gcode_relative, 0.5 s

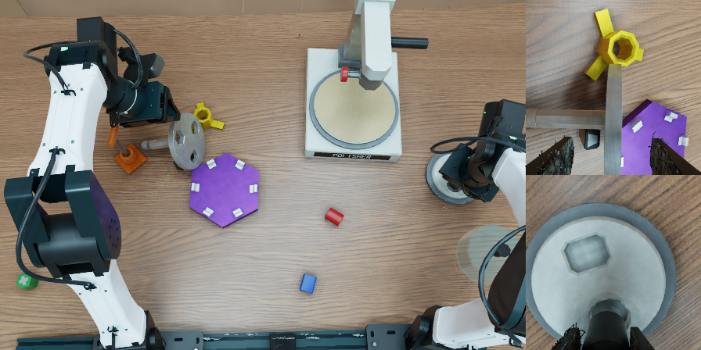R 306 -364 54, 18 -15 -97, -63 -77 0, 25. L 421 216 130, 13 -42 -90, -11 -91 41, 44. Camera 26 45 903, 33 -1 -94, -3 -100 1

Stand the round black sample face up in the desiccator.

T1 G91 G1 X2.4 Y-1.5 Z-4.1 A-0.4 B-0.4 C0.2 S0.0
T2 G91 G1 X0.1 Y-0.3 Z0.5 A0.0 B0.0 C0.0 S44.4
